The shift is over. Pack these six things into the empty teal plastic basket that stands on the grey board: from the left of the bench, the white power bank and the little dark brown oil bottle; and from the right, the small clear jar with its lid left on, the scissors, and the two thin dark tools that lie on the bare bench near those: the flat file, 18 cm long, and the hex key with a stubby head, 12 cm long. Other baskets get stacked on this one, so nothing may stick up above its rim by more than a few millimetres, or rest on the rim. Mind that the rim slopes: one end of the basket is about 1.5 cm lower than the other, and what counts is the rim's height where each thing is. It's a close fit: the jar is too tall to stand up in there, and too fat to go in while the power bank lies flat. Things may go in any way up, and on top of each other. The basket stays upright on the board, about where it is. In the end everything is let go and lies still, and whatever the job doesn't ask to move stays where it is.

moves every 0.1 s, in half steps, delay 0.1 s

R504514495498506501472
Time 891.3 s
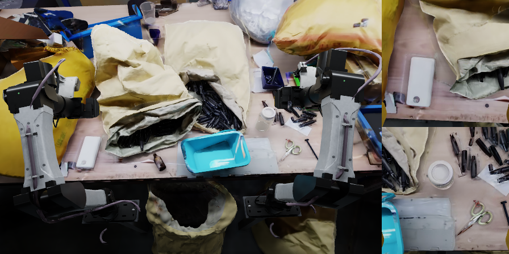C560 R582656365499588548600501500094 L400656359500591542600497508094

R507530492495512503472
R513552481492524502486
R518558474493534504500
R523564467490540503500
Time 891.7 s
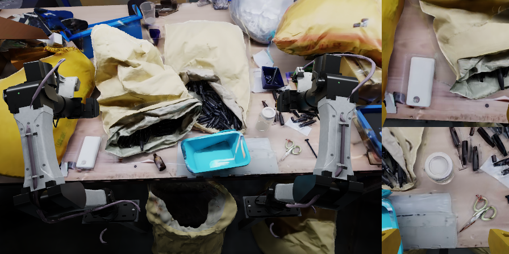C560 R582665363501591542600503493067 L400656359500591542600497508094

R525566467490544503500
R521550477495538503500
R521550477495538503500
R522556474495540503500
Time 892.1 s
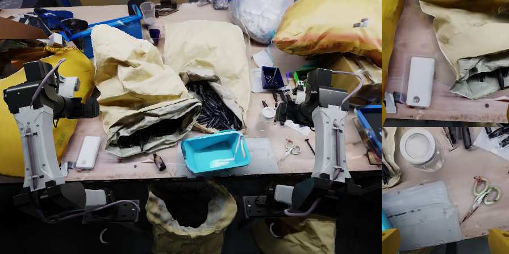C560 R585676359506594535597503476067 L400656359500591542600497508094

R520548475494536501500
R521552477492538502500
R524556477494540501500
R520548478494536501500
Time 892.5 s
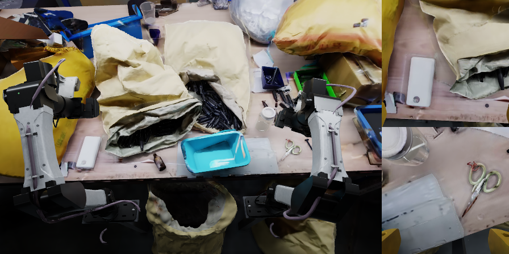C560 R588687355509596527592503460067 L400656359500591542600497508094

R520550475494536501500
R522554478494538501500
R521550477494534501500
R519544480494532501500
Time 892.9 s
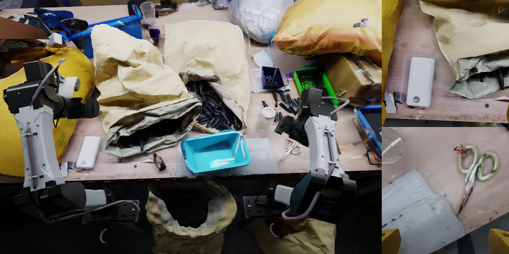C560 R591697351511598519584501446067 L400656359500591542600497508094

R517540486496530500500
R515538487496528500500
R515536485496524500500
R512526489496520500500
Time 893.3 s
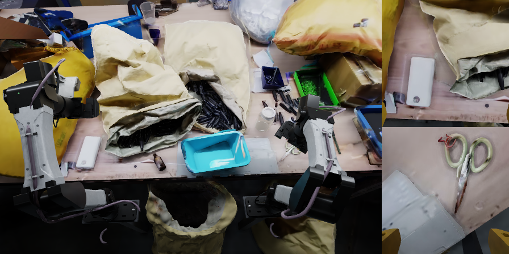C560 R593704349512598515577500436067 L400656359500591542600497508094

R511520491496516500500
R510518494497514499500
R510520494497514499500
R509520492496514497500
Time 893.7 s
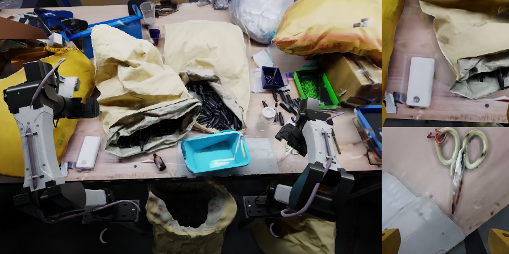C560 R594707348512598513573500432067 L400656359500591542600497508094

R510518494496514497500
R510516494497514499500
R509512495499510498500
R507508496499508498500
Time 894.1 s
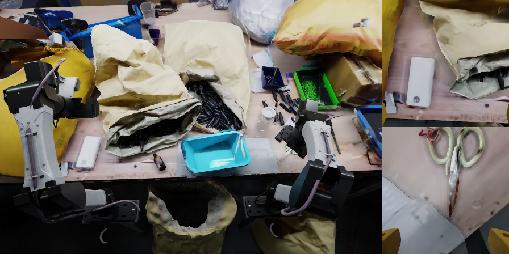C560 R594709347512599510571499429067 L400656359500591542600497508094

R506504499499506498500
R507502501501506497500
R507502501
R507500501
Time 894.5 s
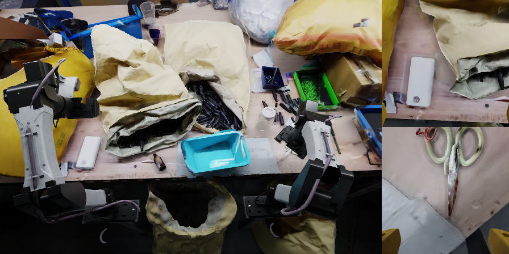C560 R594709347513599510570499429067 L400656359500591542600497508094

R505500497
hold
hold
hold
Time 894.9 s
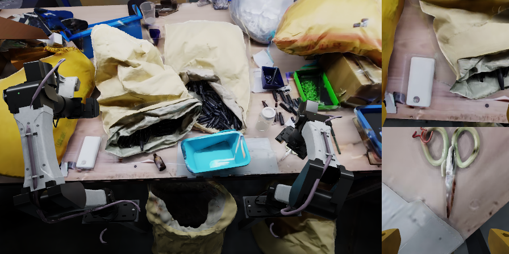C560 R595710347514599510569498427067 L400656359500591542600497508094

hold
hold
R503522501
R504546500
R506564494
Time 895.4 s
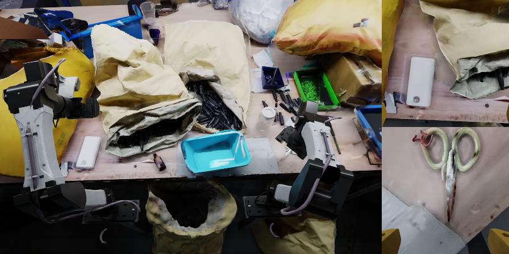C560 R596713348515598512568499427067 L400656359500591542600497508094

R505568493495496503500
R505560493495496503500
R503548496495494503500
R500538500495494503500
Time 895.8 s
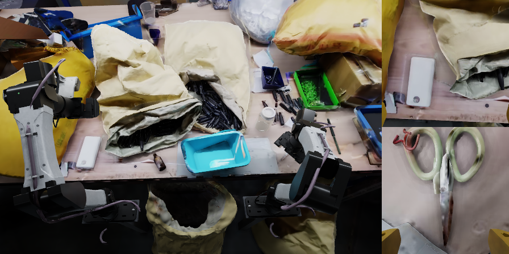C560 R598723347515598511567499425067 L400656359500591542600497508094

R499532503497494502500
R498526501497494502500
R498522501497494502500
R499520503497494502500
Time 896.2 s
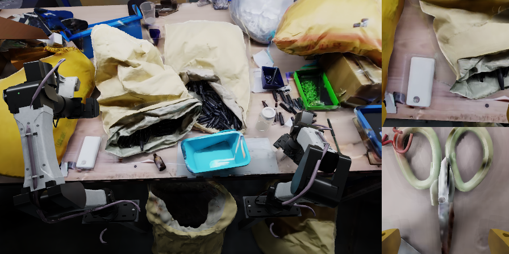C560 R598727348515598511567498426067 L400656359500591542600497508094

R501520502497494502500
R501520502497494502500
R498520501
R497514499
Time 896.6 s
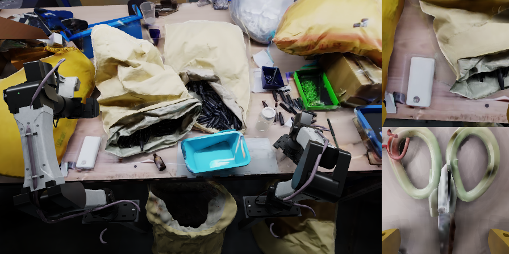C560 R599730348515598511567498426067 L400656359500591542600497508094

R496508497
R497504499
R497504499
R497504499
R497504499
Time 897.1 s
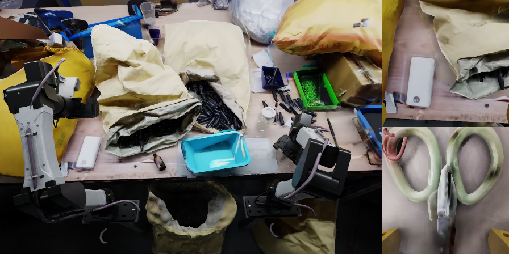C560 R599730348514598510568498426067 L400656359500591542600497508094

R496504500
R497502502
hold
hold
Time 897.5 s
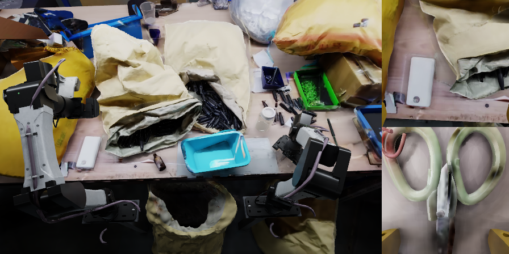C560 R599731348514599509569497427067 L400656359500591542600497508094

hold
R498500501501500502460
R498500501501500502460
R498500501501500502460
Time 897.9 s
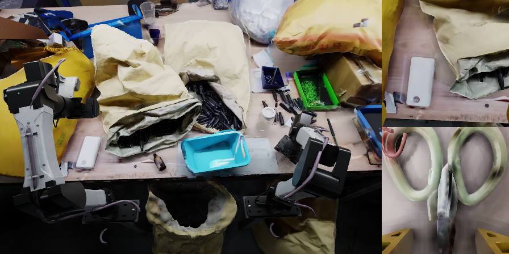C560 R599731348514599509569497428034 L400656359500591542600497508094

R498498501501500502466
R500498500500502500466
R501498502502502499466
hold
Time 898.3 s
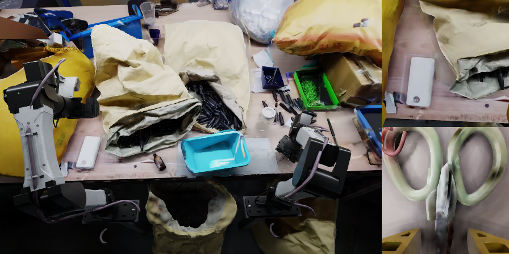C560 R599731348514599509569497428034 L400656359500591542600497508094

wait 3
R497476502500496500490
R494454501500492500490
R485438506503478498490
R483428523511466496490
R474432528511452496490
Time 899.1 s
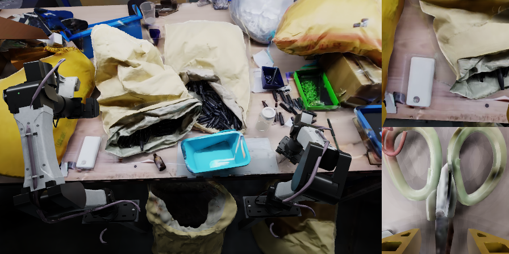C560 R596725345512599507573496432034 L400656359500591542600497508094

R470438524507446496490
R466440521505444497490
R466440521507444496490
R464440522508442498490
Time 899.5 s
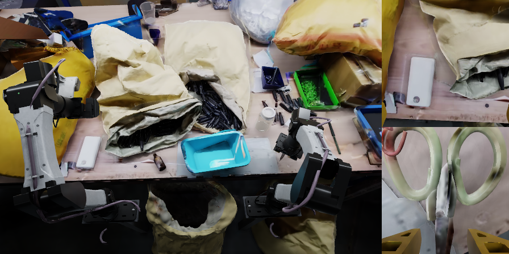C560 R590718346510599509588495452034 L400656359500591542600497508094

R463440521508442498490
R461442520508442498490
R461444520508442498490
R458448519508442498490
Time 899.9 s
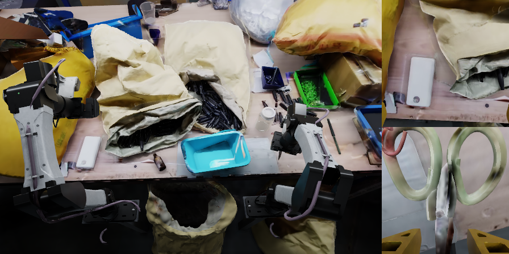C560 R584712347507599511597495478034 L400656359500591542600497508094

R455452518508442498490
R451454516507442501490
R451456514507444501490
R451458514507444501490
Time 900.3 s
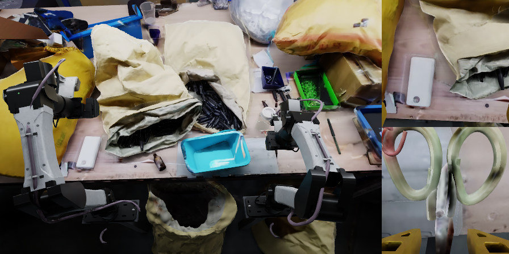C560 R577707347504599513600495506034 L400656359500591542600497508094

R448460513507444501490
R447464511507444501490
R444466511507444501490
R443468509505444502490
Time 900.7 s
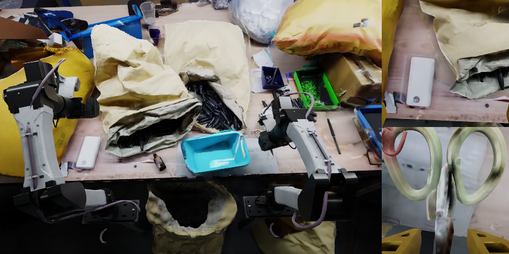C560 R569704347501599514594495533034 L400656359500591542600497508094

R441470510505444502490
R441474510504444503490
R440480508501444502490
R439484506500444500490
